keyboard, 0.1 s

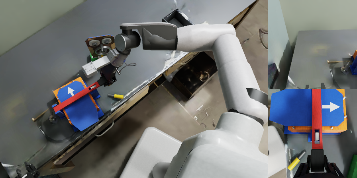R -130 869 329, -41 88 -24, -52 0 85, 28. L -402 815 -33, -57 50 66, 76 0 65, 29. Camera 965, 0 95 32, 100 0 0

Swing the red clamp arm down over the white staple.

R> r1 x6
